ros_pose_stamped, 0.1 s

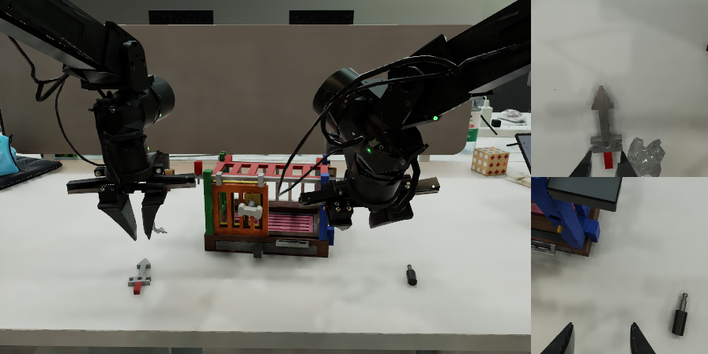R 318 -109 91, 60 0 -80, 8 -99 7, 37. L 347 191 65, 8 -4 -100, 4 -100 4, 17. Camera -228 17 343, 95 0 -32, 0 -100 0
right_pose: {position: {x: 0.3175, y: -0.1092, z: 0.0907}, orientation: {x: 0.947, y: 0.051, z: 0.316, w: 0.019}}
right_gripper: {position: 0.0367}
left_pose: {position: {x: 0.3469, y: 0.1909, z: 0.0649}, orientation: {x: 0.999, y: 0.019, z: 0.041, w: 0.020}}
left_gripper: {position: 0.0170}

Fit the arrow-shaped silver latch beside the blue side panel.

right_pose: {position: {x: 0.2970, y: -0.1590, z: 0.0804}, orientation: {x: 0.958, y: 0.131, z: 0.255, w: -0.014}}
right_gripper: {position: 0.0327}
left_pose: {position: {x: 0.3421, y: 0.1934, z: 0.0629}, orientation: {x: 0.998, y: 0.055, z: 0.000, w: 0.001}}
left_gripper: {position: 0.0158}
